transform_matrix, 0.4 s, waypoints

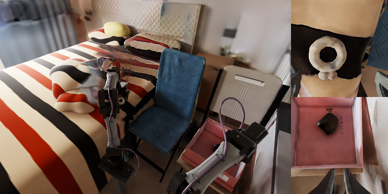R 224 -310 301, 59 -10 -80, -17 -98 -1, 10. L 333 441 232, 28 4 -96, 16 -99 0, 89. Camera -329 -175 911, 68 42 -60, 52 -85 0
right matrix: 0.788 -0.174 0.590 0.224 -0.144 -0.985 -0.097 -0.310 0.598 -0.009 -0.802 0.301; gripper: 0.010
left matrix: 0.946 0.157 0.284 0.333 0.151 -0.988 0.043 0.441 0.287 0.002 -0.958 0.232; gripper: 0.089

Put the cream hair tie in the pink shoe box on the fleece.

right matrix: 0.789 -0.174 0.590 0.224 -0.144 -0.985 -0.097 -0.310 0.597 -0.009 -0.802 0.301; gripper: 0.009
left matrix: 0.939 0.167 0.300 0.329 0.162 -0.986 0.041 0.457 0.303 0.010 -0.953 0.239; gripper: 0.090
